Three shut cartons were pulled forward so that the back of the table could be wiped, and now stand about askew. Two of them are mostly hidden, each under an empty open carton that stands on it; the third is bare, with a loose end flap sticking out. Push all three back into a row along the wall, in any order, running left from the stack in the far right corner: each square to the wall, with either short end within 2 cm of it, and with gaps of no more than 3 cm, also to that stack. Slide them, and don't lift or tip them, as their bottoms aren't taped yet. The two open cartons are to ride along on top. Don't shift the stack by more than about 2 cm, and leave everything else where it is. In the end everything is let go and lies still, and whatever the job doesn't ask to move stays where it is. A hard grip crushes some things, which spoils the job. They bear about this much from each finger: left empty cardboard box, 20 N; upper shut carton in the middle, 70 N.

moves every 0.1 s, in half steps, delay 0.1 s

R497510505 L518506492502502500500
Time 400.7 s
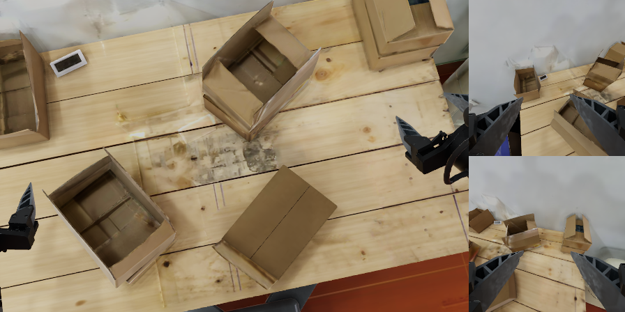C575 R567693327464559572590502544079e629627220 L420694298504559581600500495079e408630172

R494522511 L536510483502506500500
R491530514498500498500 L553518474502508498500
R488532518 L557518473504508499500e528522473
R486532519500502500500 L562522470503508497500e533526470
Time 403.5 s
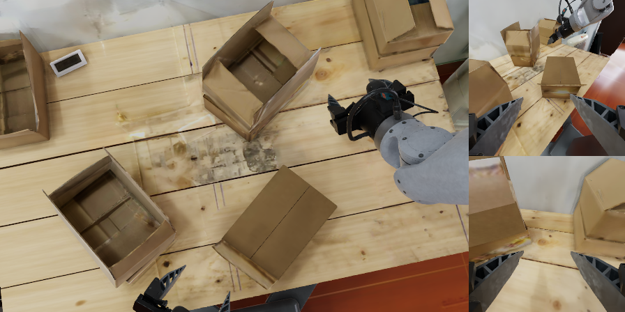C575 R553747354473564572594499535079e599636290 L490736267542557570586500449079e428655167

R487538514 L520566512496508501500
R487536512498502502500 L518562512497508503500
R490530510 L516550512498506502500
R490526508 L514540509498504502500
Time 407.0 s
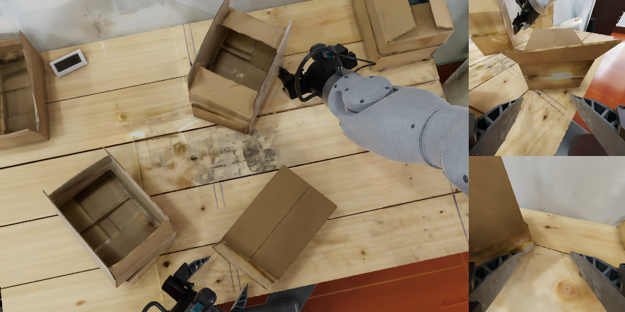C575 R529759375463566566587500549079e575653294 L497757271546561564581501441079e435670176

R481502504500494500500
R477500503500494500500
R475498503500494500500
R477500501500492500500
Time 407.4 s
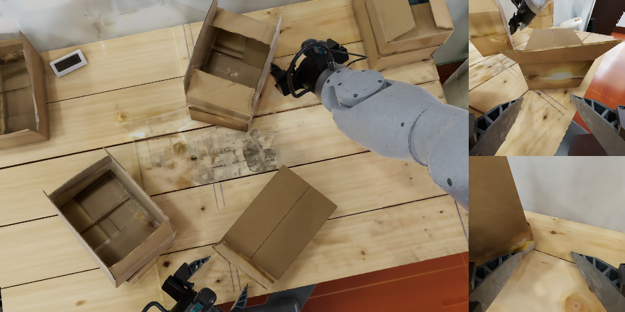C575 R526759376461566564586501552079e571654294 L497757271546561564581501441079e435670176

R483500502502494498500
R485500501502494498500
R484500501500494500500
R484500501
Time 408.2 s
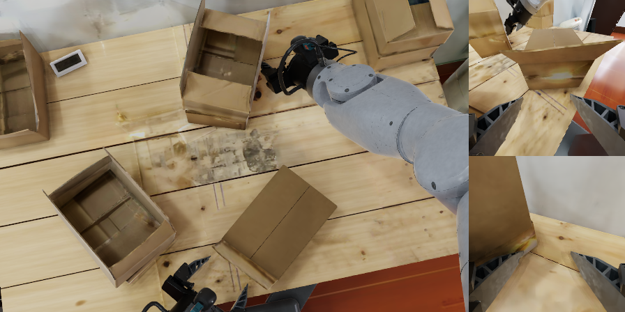C575 R522759377459566563584500554079e568655293 L497757271546561564581501441079e435670176

hold
hold
hold
hold
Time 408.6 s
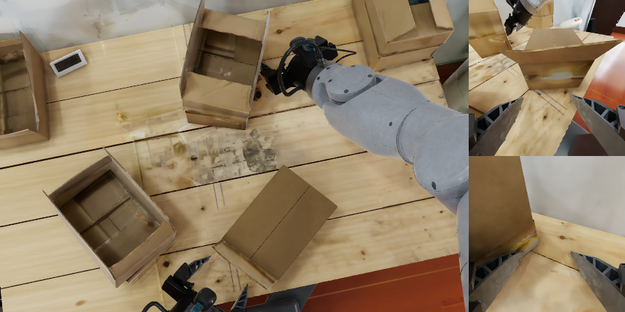C575 R522760377459566563584500555079e568655293 L497757271546561564581501441079e435670176

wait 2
R473500500500492500500
R445500498500484500500
R432502492500482502500
R439504487500484502500
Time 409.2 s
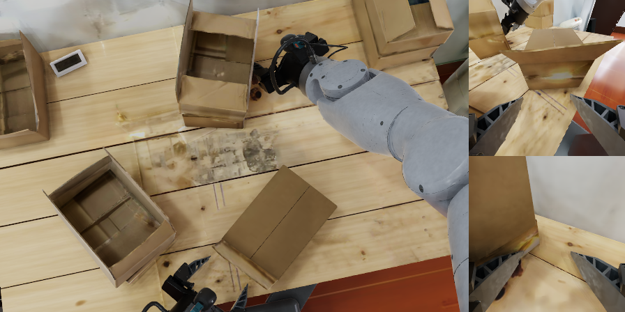C575 R513759377452565559577500563078e563657293 L497757271546561564581501441079e435670176

R453506488500488500500
R473504490500492500500
R478504489498494500500
R477504491498494500500
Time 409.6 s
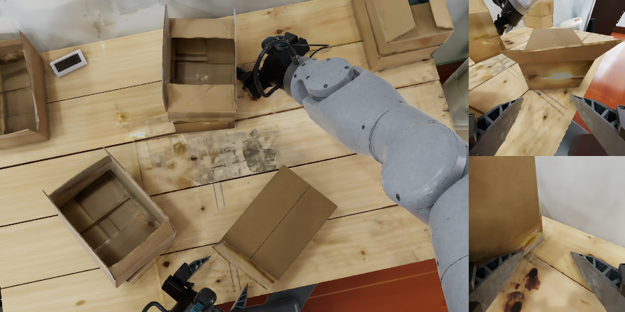C575 R508759376449565556574500567078e559659291 L497757271546561564581501441079e435670176

R473504490500492500500
R478506489500494500500
R484506490498494500500
R486504491
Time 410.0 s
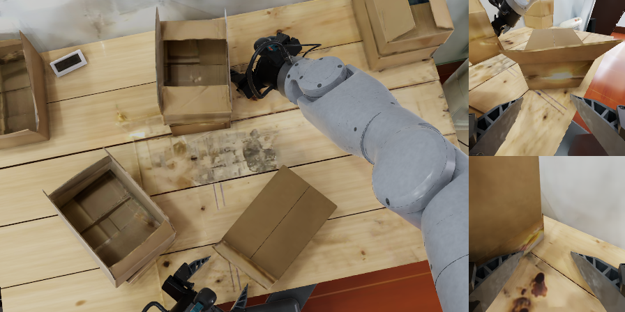C575 R503759375447565554571500571078e557660291 L497757271546561564581501441079e435670176

R487504493500496500500
R485504493
R485504493500496500500
R491504494
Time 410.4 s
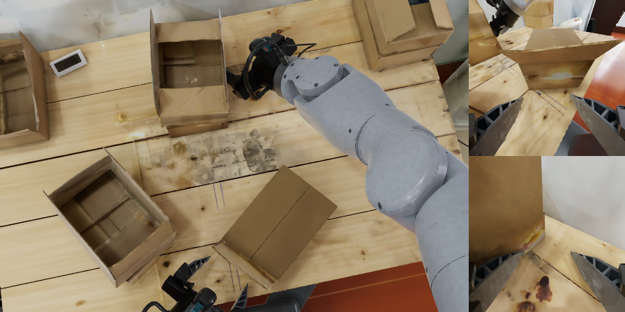C575 R501759374445565553569500572078e555661290 L497757271546561564581501441079e435670176

R497504495
R499504496
R499504496
R499504496
R499504496
R499502496
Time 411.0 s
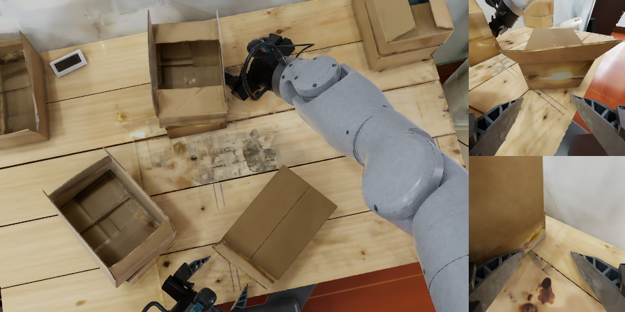C575 R501759374445565552569500572078e555661290 L497757271546561564581501441079e435670176

hold
hold
R503498505
R503498505
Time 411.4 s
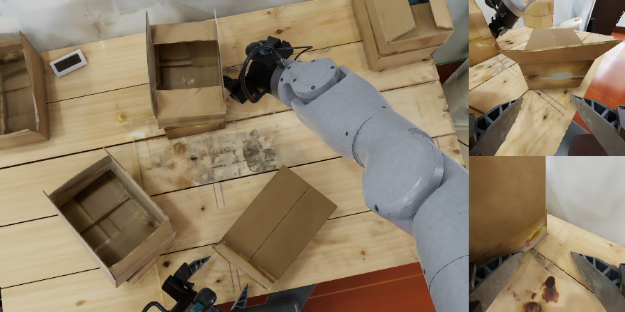C575 R501760373445565552569500573078e555661290 L497757271546561564581501441079e435670176

hold
hold
hold
R515494487498502500500
R530486476497502497500
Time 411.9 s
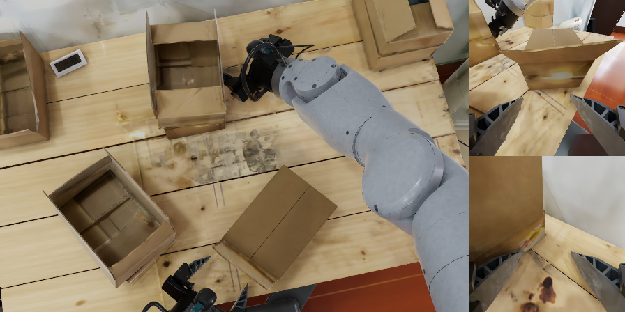C575 R501760372445566552569500572078e558658291 L497757271546561564581501441079e435670176

R545476471497504497500
R553468473498506498500
R546470457497506497500
R541468454497508497500
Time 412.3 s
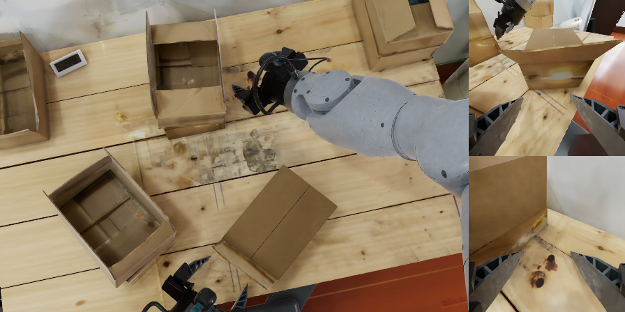C575 R509756364449569552572500570078e571647297 L497757271546561564581501441079e435670176

R529466449497508497500
R524466446497508497500
R514464444495508497500
R510464443495508497500
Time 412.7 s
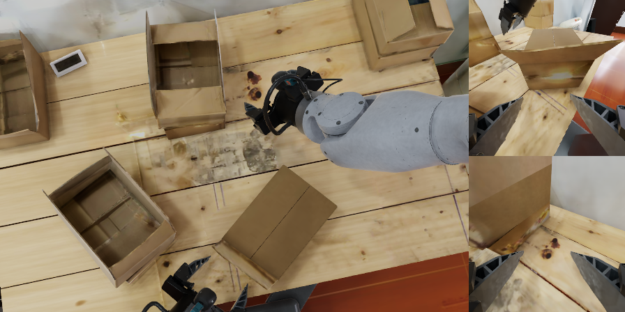C575 R514750351454572553576500565078e580638299 L497757271546561564581501441079e435670176

R498464442495510497500
R490468441495512497500
R475472444495514497500
R466478448494516499500
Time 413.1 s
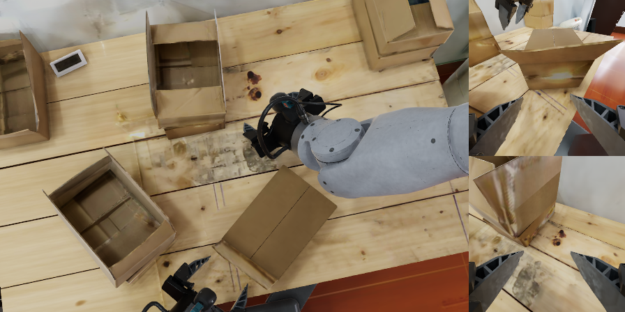C575 R513744340462575554581499559078e583634299 L497757271546561564581501441079e435670176

R449488452494516499500
R440498454494516499500
R434512455496516501500
R435522459496516501500
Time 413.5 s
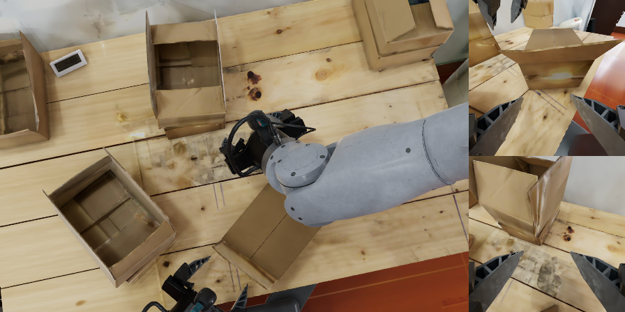C575 R501743331471576557588499547078e575638300 L497757271546561564581501441079e435670176

R436530464498516502500
R435532470500516502500
R460524477498508502500
R465524490500508502500
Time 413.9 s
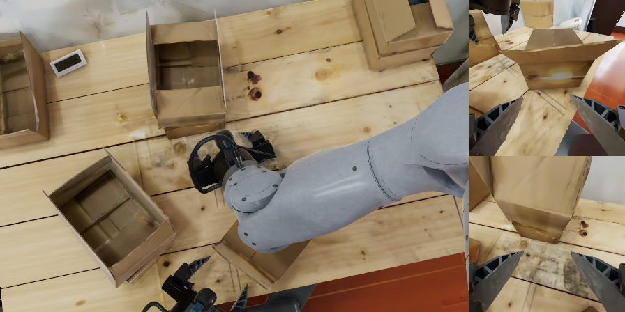C575 R491748326475576560592500539078e564647298 L497757271546561564581501441079e435670176

R471530504504512501500
R465530499503512503500
R479520493500506502500
R488518499502504502500
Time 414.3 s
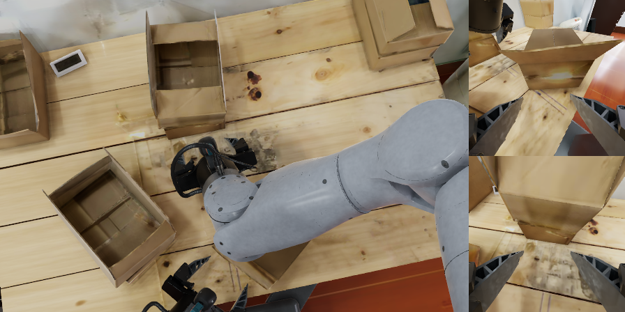C575 R486752327477574563594500534078e558652296 L497757271546561564581501441079e435670176

R494520507504506501500
R492522507504506501500
R491516504503504503500
R493512505503502503500
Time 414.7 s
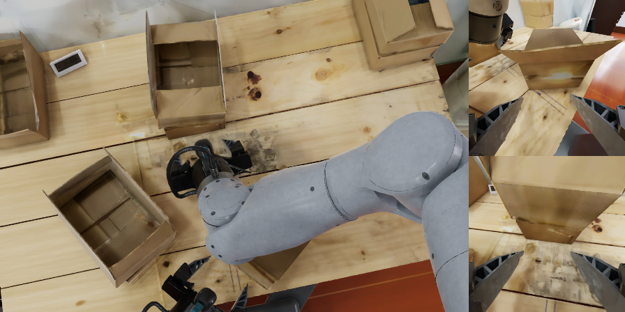C575 R485755328479572566595500531078e555655294 L497757271546561564581501441079e435670176

R493512505504502501500
R495512505504502501500
R493510503503502503500
R495510503
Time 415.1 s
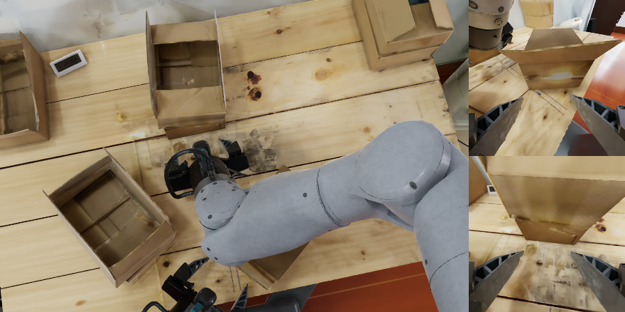C575 R484757329479570568596500529078e553657292 L497757271546561564581501441079e435670176

R496506501
hold
hold
hold
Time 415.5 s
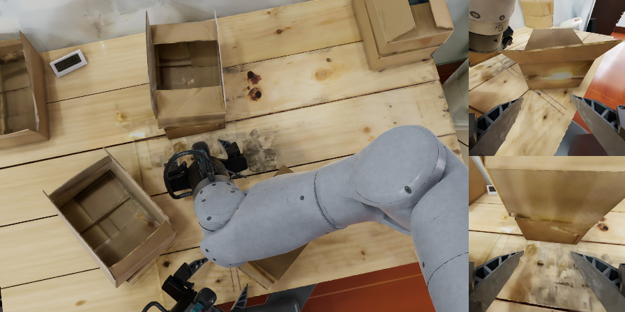C575 R483758329479570568596500529078e552658291 L497757271546561564581501441079e435670176

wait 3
R499500516
R495498532
R499498541502504498500
R504498540
R501500541498506500500
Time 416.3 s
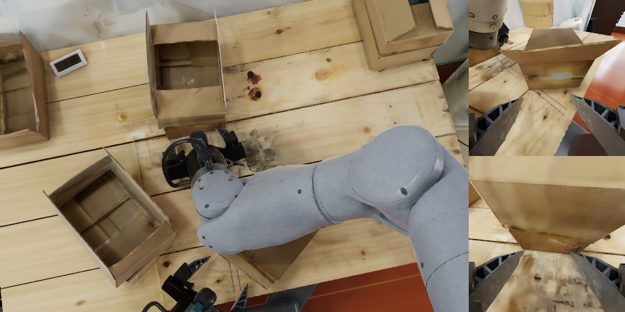C575 R482758337479569569596500529078e551658291 L497757271546561564581501441079e435670176

R501500541498510500500
R499500535500508500500
R495502523
R498502520500504500500
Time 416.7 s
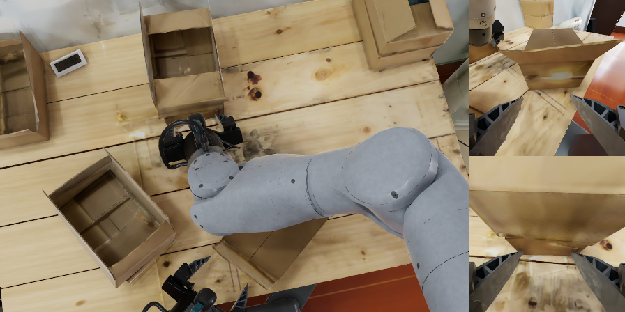C575 R482758344482569570597500526078e549658291 L497757271546561564581501441079e435670176

R498500520
R497502514
R499502512498504500500
R499502512
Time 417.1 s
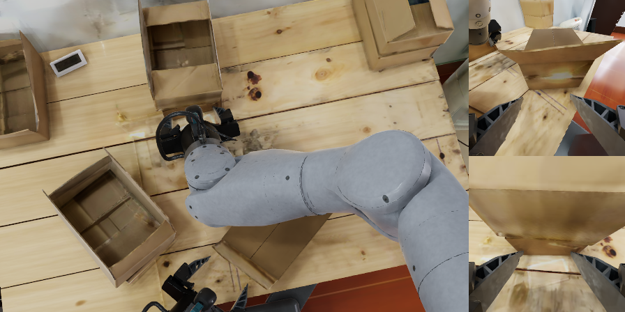C575 R481758346483569570597499525078e548659290 L497757271546561564581501441079e435670176

R499500512
R499500512
R500502508
R501502504
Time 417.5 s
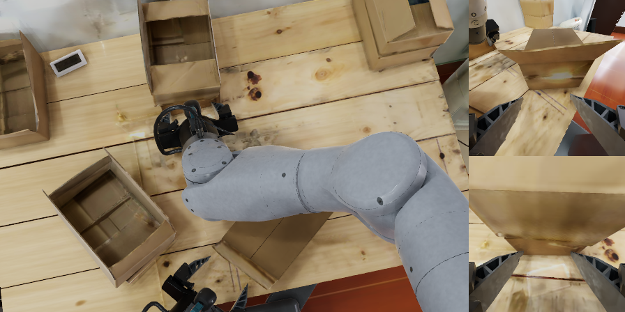C575 R480758348483569570597499524078e546659290 L497757271546561564581501441079e435670176

hold
hold
hold
hold
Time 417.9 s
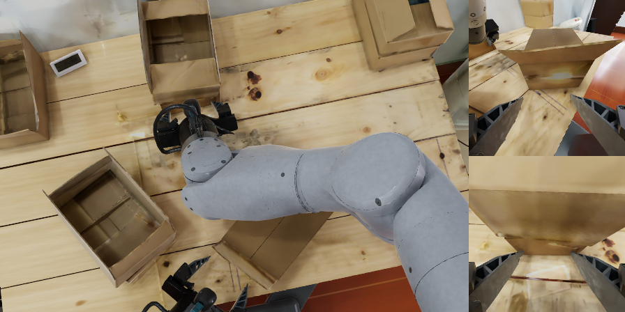C575 R480758348483569570597499524078e546659290 L497757271546561564581501441079e435670176

hold
hold
hold
R513492486 L513502507
R526486473 L526502514
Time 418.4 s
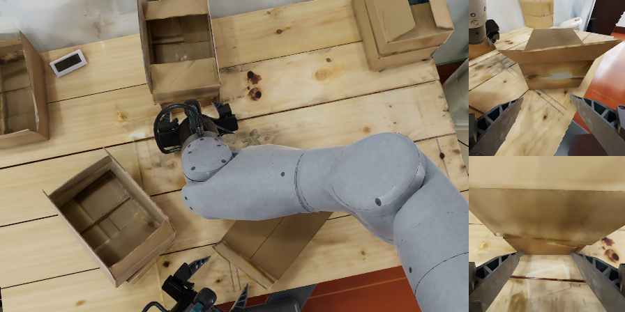C575 R481757346484570570597500523078e549658291 L498758271546562564580501441079e436671177

R538476467 L529500518
R541466470 L523500517
R541456470 L517502516
R544450468500496500500 L515502516
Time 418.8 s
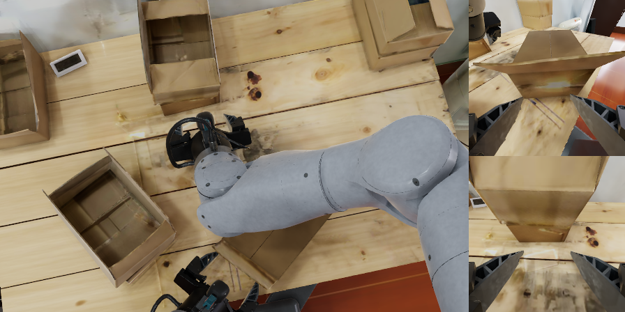C575 R488752339484570569597500523078e557654294 L503758274547562564580500441079e439673178

R543448470 L512500513
R543446472 L510500512
R528464484 L507500508
R529466482 L506500510
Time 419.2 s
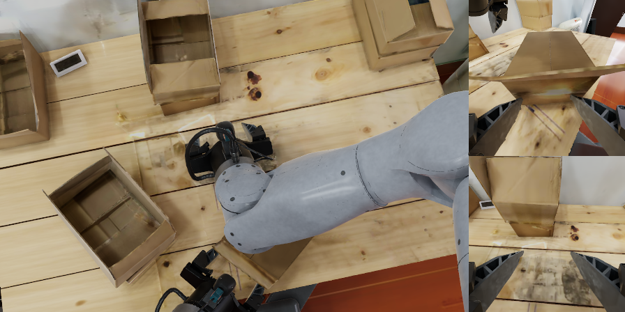C575 R496742332483571569597500524078e567646298 L505758277546562564581500441079e441675180

R538456474504498501500 L508500512
R526468483 L506498510
R528472484 L508498510
R536462475 L510498512
